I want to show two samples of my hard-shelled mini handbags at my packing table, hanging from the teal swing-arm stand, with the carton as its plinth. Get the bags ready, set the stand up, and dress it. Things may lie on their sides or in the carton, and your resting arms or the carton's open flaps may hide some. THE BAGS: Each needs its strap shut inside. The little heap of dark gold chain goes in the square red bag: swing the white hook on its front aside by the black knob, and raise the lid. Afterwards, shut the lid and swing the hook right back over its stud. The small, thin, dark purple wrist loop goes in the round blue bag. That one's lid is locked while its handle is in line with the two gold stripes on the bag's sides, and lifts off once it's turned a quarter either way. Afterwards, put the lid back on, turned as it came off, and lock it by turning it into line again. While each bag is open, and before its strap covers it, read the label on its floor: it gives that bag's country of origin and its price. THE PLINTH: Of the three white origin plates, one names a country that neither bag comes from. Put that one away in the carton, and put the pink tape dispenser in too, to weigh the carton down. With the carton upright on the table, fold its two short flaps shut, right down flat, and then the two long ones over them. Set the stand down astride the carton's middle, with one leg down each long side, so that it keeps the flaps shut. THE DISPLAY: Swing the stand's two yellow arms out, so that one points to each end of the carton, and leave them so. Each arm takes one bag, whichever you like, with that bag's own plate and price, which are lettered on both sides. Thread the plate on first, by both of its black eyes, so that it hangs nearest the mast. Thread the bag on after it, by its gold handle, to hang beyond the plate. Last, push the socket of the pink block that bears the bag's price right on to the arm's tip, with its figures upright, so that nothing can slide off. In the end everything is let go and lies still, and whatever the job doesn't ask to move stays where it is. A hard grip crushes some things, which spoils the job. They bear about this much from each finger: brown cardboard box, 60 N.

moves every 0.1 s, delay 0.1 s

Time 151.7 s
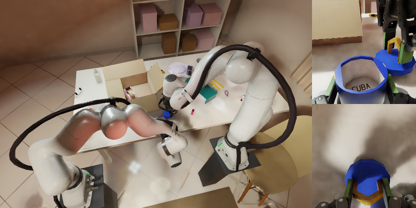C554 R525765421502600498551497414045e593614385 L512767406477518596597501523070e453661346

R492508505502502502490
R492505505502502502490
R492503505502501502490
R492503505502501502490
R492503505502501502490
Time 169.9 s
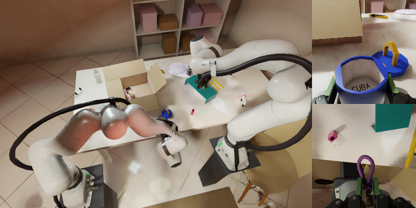C554 R582712435532594486582480553014e623604352 L512767406477518596597501523070e453661346

R450521482492504504490
R446522479491505504490
R452519483492504503490
R451519482492504503490
R449520481492504504490
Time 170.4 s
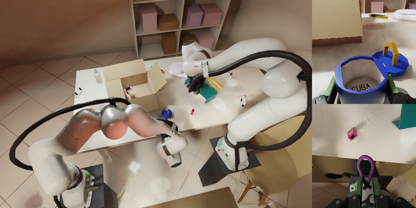C554 R571718428530593478585485550014e618604358 L512767406477518596597501523070e453661346

R445522478492505504490
R452519483494504504490
R451521483495503504490
R448522482495503505490
R443525480495504506490
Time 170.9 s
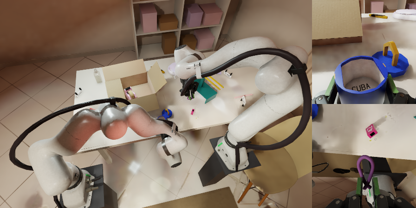C554 R560723421528591471587488548014e613604363 L512767406477518596597501523070e453661346

R449523484497503506490
R448525485498502506490
R446526484499502507490
R442527481499502508490
R449524484499502507490
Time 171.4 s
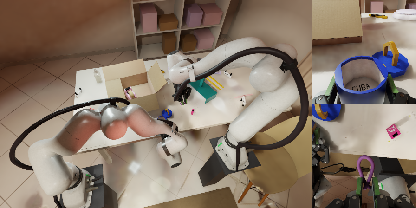C554 R547728414525591468588492546014e609605367 L512767406477518596597501523070e453661346

R448525484501501507490
R446526484503500508490
R442528481504500509490
R450524483503500508490
R450524481503500509490
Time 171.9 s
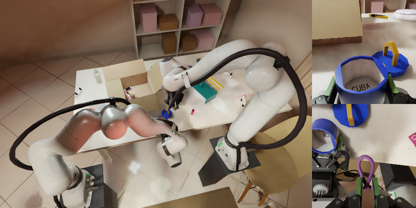C554 R534735408522594472588494548014e604607370 L512767406477518596597501523070e453661346

R451524483504499509490
R451524483504499509490
R455523483504499508490
R463521487503500506490
R470521492502500505490
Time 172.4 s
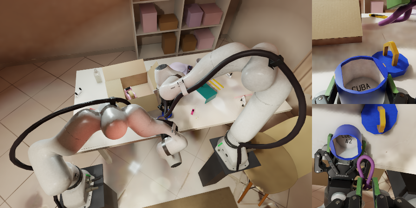C554 R523740402516596478587497549014e600608371 L512767406477518596597501523070e453661346

R475522496502500505490
R478522498501500504490
R479521497501500504490
R480520497501500504490
R480519496501500504490
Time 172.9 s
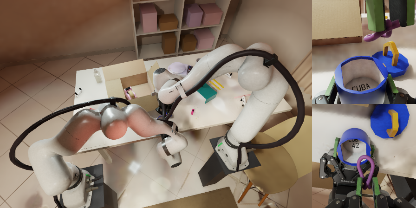C554 R519744401514597479587498550014e597609373 L512767406477518596597501523070e453661346

R480519496501500504490
R481518496501500503490
R482515497501500503490
R483513497501500503490
R483510498501500503490
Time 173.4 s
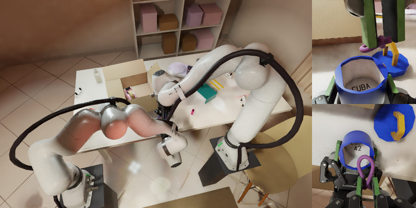C554 R518748400514597480587498550014e595610375 L512767406477518596597501523070e453661346

R483509498501500504490
R483509498501501504490
R484509498501501504490
R487508498
R491506498
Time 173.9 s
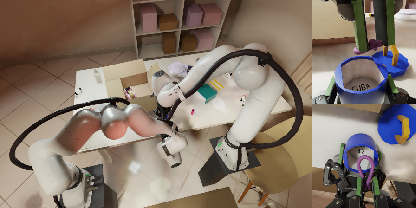C554 R516749400512597481587499550014e594611375 L512767406477518596597501523070e453661346

R495503500
R498501501
hold
R501498501
R501498501
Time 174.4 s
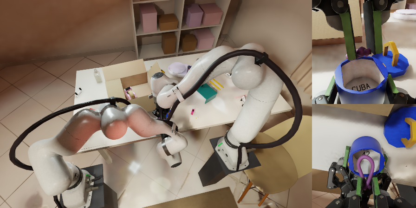C554 R514750400511598481587500550014e593612376 L512767406477518596597501523070e453661346

R501498500
R502499500
R501499499
R501499499
R501499498
R501499498
R500505499
R499511500
R499518500
R499524500
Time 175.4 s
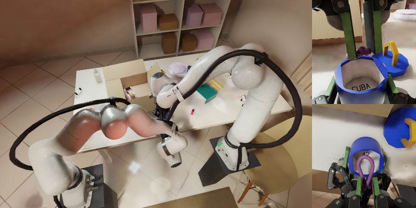C554 R514751400511598481587500549014e592612377 L512767406477518596597501523070e453661346

R499527500
R500526501
R500523501
R500517502
R500514503
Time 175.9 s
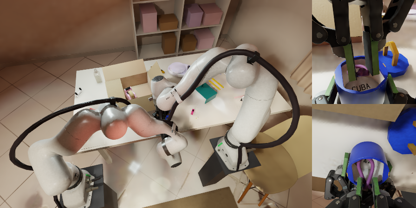C554 R513758399510597479587501549014e589614380 L512767406477518596597501523070e453661346

R500513503
R500513504
R500514503
R501514503
R500512503
